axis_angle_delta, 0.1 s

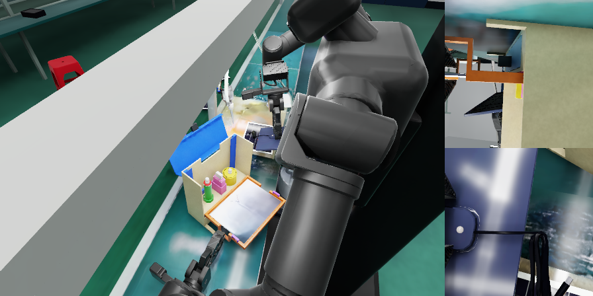R 152 -248 137, -26 22 -94, 31 -90 -29, 45. L 203 208 57, -5 -100 -3, 3 -3 100, 13. Camera 47 545 788, 29 -67 -69, -92 -40 0

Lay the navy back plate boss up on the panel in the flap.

right position: -2.6 4.5 1.7; rotation: -0.31 0.88 -0.35 4.2; gripper: 2.9
left position: 0.0 0.0 0.0; rotation: 0.72 0.65 -0.25 0.1; gripper: 1.4
